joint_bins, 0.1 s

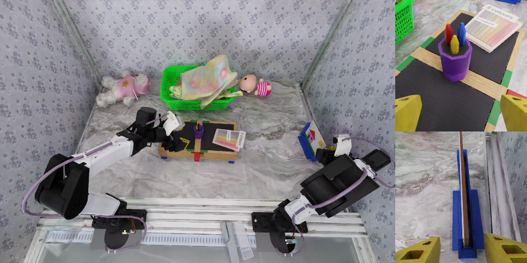R joints -60 84 42 -17 -52 -51, 267 -505 105, 84 11 -53, 11 -99 -3, 35. L joints -26 78 43 -3 36 22, 297 67 146, 35 -79 -51, -90 -43 4, 70. Camera -171 -8 869, 56 2 -83, 3 -100 -1

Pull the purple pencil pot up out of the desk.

133 124 137 113 132 131 96 128 127 128 127 127 128 191
